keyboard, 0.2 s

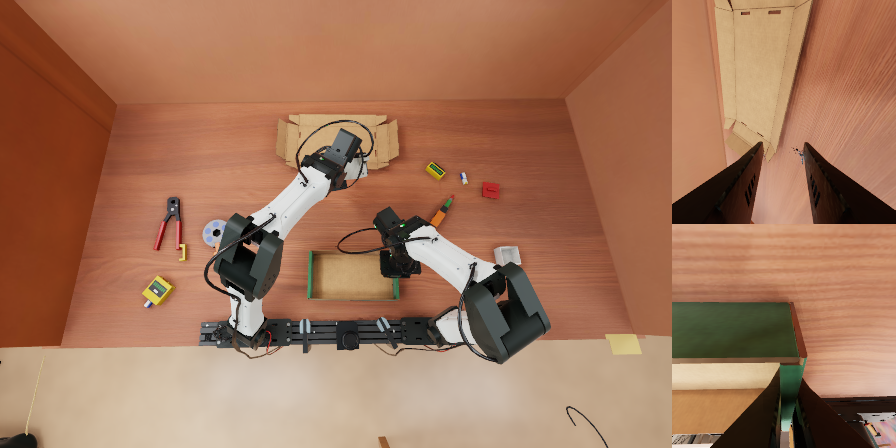R 166 850 117, 2 97 -23, 100 -3 -1, 8. L -17 773 406, -2 86 51, 18 51 -84, 41. Camera 878, 0 95 30, 100 0 0

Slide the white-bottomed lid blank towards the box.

R> a1 x8 L> d2 f8 w5 e2 j1
